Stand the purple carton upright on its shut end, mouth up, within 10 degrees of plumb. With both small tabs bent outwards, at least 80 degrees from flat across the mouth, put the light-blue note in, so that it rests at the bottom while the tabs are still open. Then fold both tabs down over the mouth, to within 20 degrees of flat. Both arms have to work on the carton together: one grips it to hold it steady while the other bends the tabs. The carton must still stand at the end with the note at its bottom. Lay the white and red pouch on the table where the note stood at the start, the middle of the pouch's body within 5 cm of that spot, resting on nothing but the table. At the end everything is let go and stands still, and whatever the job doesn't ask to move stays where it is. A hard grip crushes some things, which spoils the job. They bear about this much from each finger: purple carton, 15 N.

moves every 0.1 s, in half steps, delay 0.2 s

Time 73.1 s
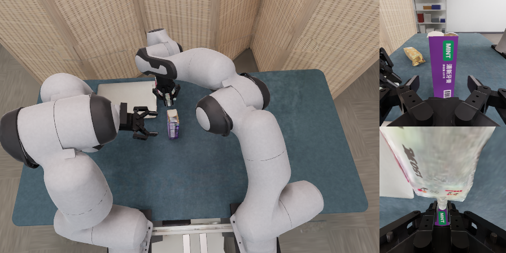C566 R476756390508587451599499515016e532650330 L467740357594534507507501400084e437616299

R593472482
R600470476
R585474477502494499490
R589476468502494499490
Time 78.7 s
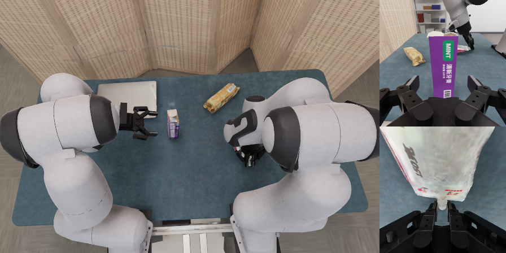C566 R565766318507587452599501515016e563608291 L467740357594534507507501400084e437616299

R504504503
hold
hold
hold
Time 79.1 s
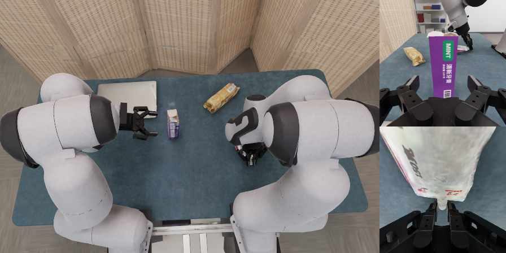C566 R567767319507587451599500515016e564609293 L467740357594534507507501400084e437616299

hold
hold
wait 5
R499498498500500500522
R499498498500500500522
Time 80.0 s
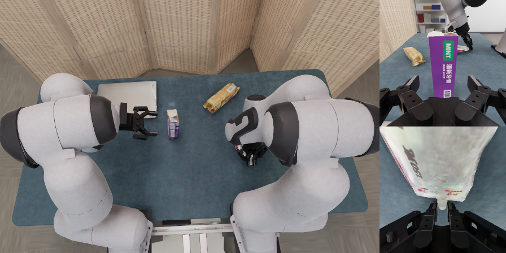C566 R567767319507587451599501516016e564609293 L467740357594534507507501400084e437616299

R499498498500500500522
R499498498500500500513
hold
hold
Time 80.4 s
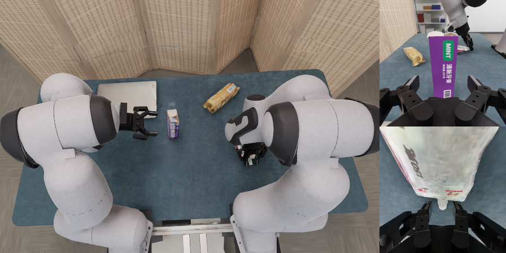C566 R567767319508587451599501516038e564609293 L467740357594534507507501400084e437616299

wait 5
R499462498
R499428498
R498396501
R497374506
R492402506507502501500
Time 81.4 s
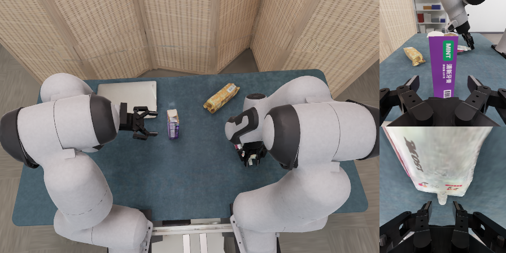C566 R567764318508585449599500517038e563608289 L467740357594534507507501400084e437616299

R488436502508502502500
R485474497506502503500
R484498488
R485508485
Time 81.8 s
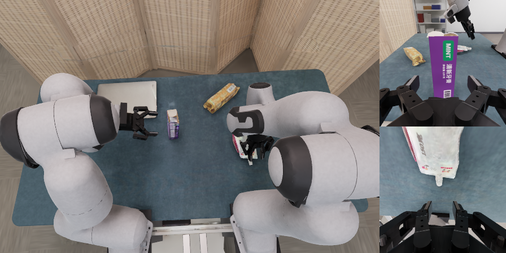C566 R569749321510587451599498517038e563604274 L467740357594534507507501400084e437616299

R486508487498504505500
R487506493
R493504499
R495504503
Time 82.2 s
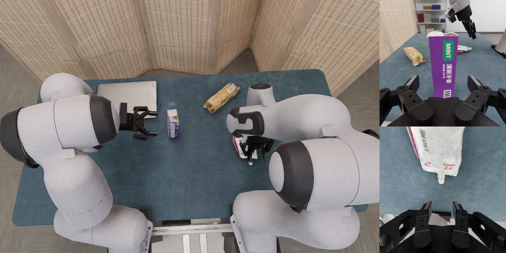C566 R567749319509586450599500516038e563603272 L467740357594534507507501400084e437616299

R497502504
R499502503
hold
hold
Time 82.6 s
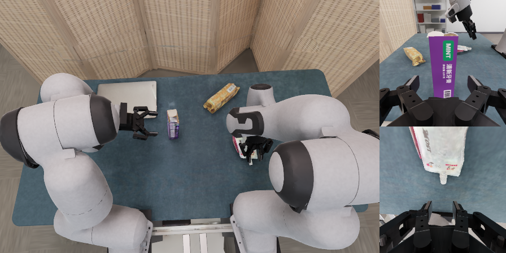C566 R567749319507587451599500516038e563603272 L467740357594534507507501400084e437616299

hold
hold
hold
hold
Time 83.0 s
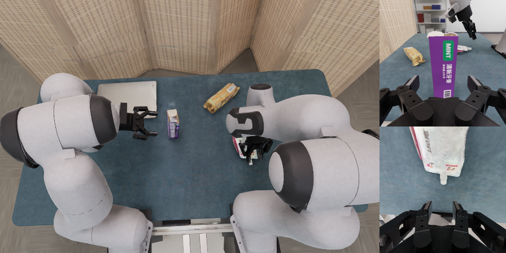C566 R566749319507587451599500516038e563603272 L467740357594534507507501400084e437616299

hold
hold
hold
hold
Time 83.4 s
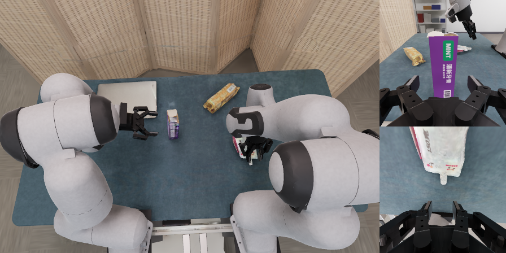C566 R566749319507587451599500516038e563603272 L467740357594534507507501400084e437616299

hold
hold
hold
hold
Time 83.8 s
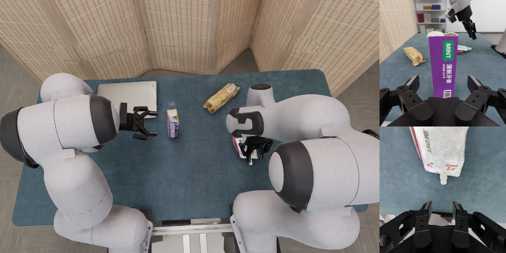C566 R566749319507587451599500516038e563603272 L467740357594534507507501400084e437616299

done
